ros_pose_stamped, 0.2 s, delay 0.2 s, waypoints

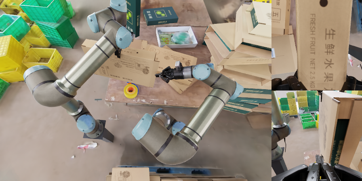R 319 -148 680, 16 87 -47, 98 -20 -3, 1. L 434 114 751, 1 7 -100, -98 19 0, 73. Camera -170 -31 1363, 47 3 -88, 7 -100 0
right_pose: {position: {x: 0.3192, y: -0.1483, z: 0.6802}, orientation: {x: -0.670, y: -0.537, z: -0.387, w: 0.336}}
right_gripper: {position: 0.0005}
left_pose: {position: {x: 0.4340, y: 0.1140, z: 0.7515}, orientation: {x: -0.634, y: 0.772, z: 0.024, w: 0.026}}
left_gripper: {position: 0.0733}

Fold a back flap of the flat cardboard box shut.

right_pose: {position: {x: 0.3347, y: -0.1343, z: 0.6798}, orientation: {x: -0.670, y: -0.537, z: -0.387, w: 0.336}}
right_gripper: {position: 0.0000}
left_pose: {position: {x: 0.4337, y: 0.1142, z: 0.7519}, orientation: {x: -0.629, y: 0.776, z: 0.026, w: 0.026}}
left_gripper: {position: 0.0345}
